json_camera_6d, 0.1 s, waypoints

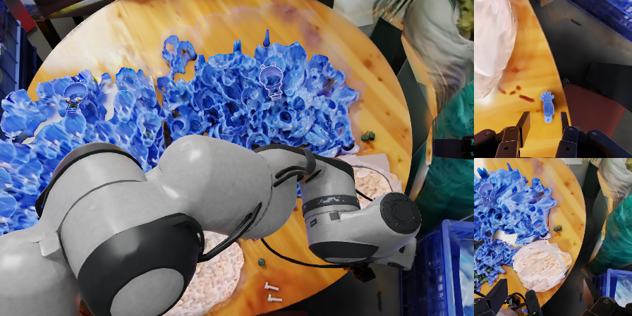R 366 -19 628, -3 -4 100, 100 -3 3, 88. L 254 237 917, 0 44 90, 39 83 -40, 39. Camera 965, 0 -44 -90
{"right": {"position": [0.366, -0.019, 0.628], "rotation": [-0.029, -0.999, -0.044, 0.999, -0.030, 0.034], "gripper": 0.088}, "left": {"position": [0.254, 0.237, 0.917], "rotation": [0.923, -0.347, 0.169, 0.386, 0.829, -0.404], "gripper": 0.039}}

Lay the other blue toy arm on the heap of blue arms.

{"right": {"position": [0.366, -0.019, 0.628], "rotation": [-0.029, -0.999, -0.044, 0.999, -0.030, 0.034], "gripper": 0.088}, "left": {"position": [0.262, 0.249, 0.937], "rotation": [0.924, -0.343, 0.167, 0.382, 0.831, -0.405], "gripper": 0.039}}
